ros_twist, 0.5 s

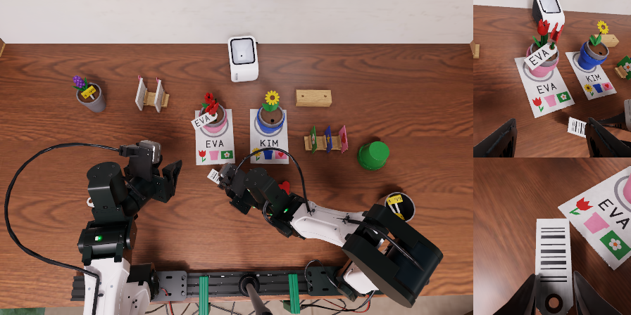R 256 46 66, 45 62 -64, 84 -54 7, 27. L 270 182 210, 73 -45 -51, -37 -89 27, 51. Camera 32 51 926, 33 -3 -94, -2 -100 3

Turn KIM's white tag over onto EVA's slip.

right_twist: {linear: {x: 0.017, y: -0.038, z: 0.072}, angular: {x: 0.16, y: -0.50, z: 0.35}}
right_gripper: {position: 0.000}
left_twist: {linear: {x: 0.005, y: -0.037, z: 0.004}, angular: {x: -0.39, y: 0.54, z: 0.02}}
left_gripper: {position: 0.052}
